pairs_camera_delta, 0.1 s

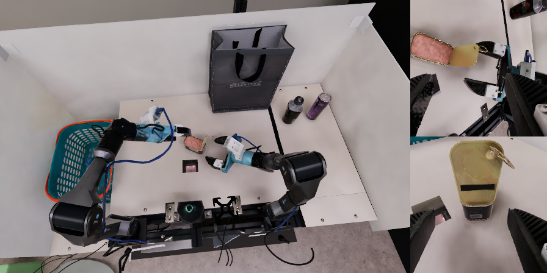R 34 58 959, -82 -16 56, 44 -79 42, 80. L -93 -2 835, 70 6 71, 70 -20 -68, 78. Camera 958, -1 -46 -89

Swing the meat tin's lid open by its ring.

R: position x=+1 y=-3 z=-2 rotation rx=+0.7 ry=+0.3 rz=+0.3 grip=+1 | L: position x=+0 y=+0 z=+0 grip=+1
